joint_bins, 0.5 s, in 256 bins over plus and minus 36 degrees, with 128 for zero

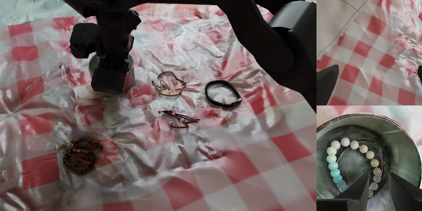R joints 14 143 125 -55 13 -30, 545 -217 32, 33 -15 -93, 61 -71 34, 21. L joints -1 70 75 -44 -1 -1, 353 309 293, 78 1 -63, 1 -100 0, 86. Camera 125 16 465, 48 -41 -78, -64 -76 0

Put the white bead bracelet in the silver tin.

128 127 129 126 129 128 50 128 128 128 128 128 128 255
